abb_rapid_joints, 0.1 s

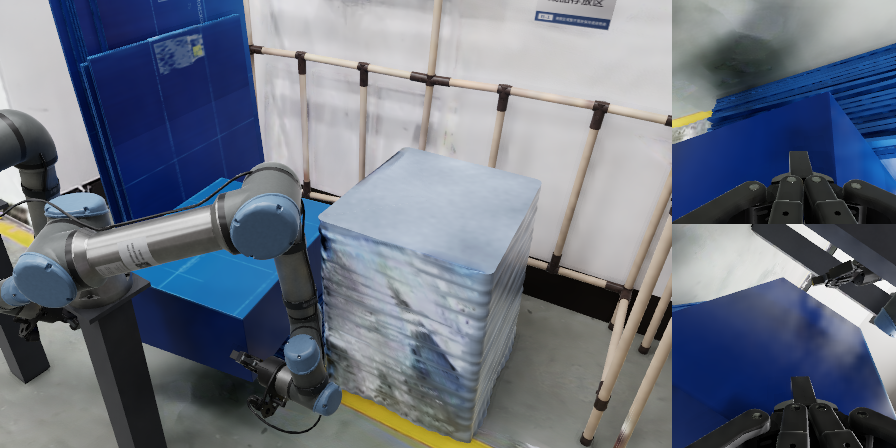R joints -144 -165 -97 -87 127 62, 194 -517 406, 3 99 -16, -56 15 82, 0. L joints -172 -159 -118 -142 -130 -49, 95 -54 356, 70 -29 -66, 38 93 -1, 0. Camera -507 -1305 1463, 70 48 -54, 57 -82 1
T_ROB_R: MoveAbsJ [-143.8,-164.6,-96.7,-86.5,127.4,62.5], vmax, fine, tool0;
T_ROB_R: g_MoveTo 0.0;
T_ROB_L: MoveAbsJ [-171.8,-159.4,-117.5,-142.5,-129.8,-48.9], vmax, fine, tool0;
T_ROB_L: g_MoveTo 0.0;

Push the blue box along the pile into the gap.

T_ROB_R: MoveAbsJ [-143.5,-165.0,-96.1,-87.2,127.4,62.3], vmax, fine, tool0;
T_ROB_R: g_MoveTo 0.2;
T_ROB_L: MoveAbsJ [-170.1,-158.2,-117.4,-144.8,-128.2,-48.2], vmax, fine, tool0;
